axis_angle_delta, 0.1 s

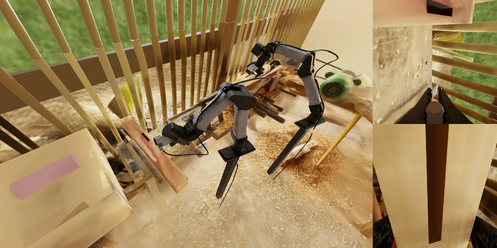R 469 -121 178, 30 9 -95, 90 30 31, 76. L 208 677 98, 81 31 -50, 48 14 87, 10. Camera -358 780 723, 66 -28 -70, -39 -92 0

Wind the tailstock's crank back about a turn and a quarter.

right position: 0.1 0.0 0.2; rotation: 0.28 -0.90 -0.33 0.6; gripper: 3.6
left position: -4.6 -3.0 -0.2; rotation: -0.41 0.91 0.00 23.4; gripper: 0.0
